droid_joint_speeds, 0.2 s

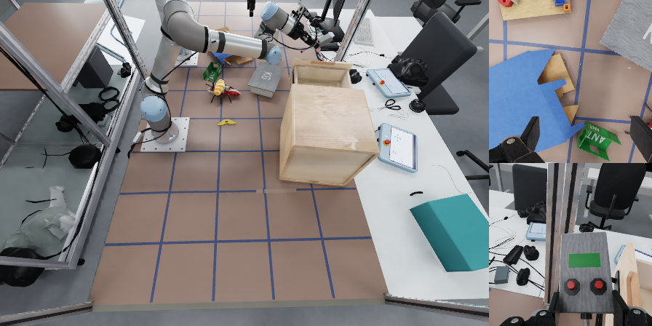R joints 106 -57 76 -168 -102 -4, 826 -62 360, 87 3 -50, 13 -98 17, 55. L joints -86 -92 -87 -94 87 -2, 500 265 347, -3 -4 -100, 11 -99 3, 89. Camera 421 -1124 993, 3 49 -87, 100 -3 2

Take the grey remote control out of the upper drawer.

[0.00, 0.03, -0.01, 0.01, 0.02, 0.00, 0.83, 0.00, 0.00, 0.00, 0.00, 0.00, 0.00, 0.00]
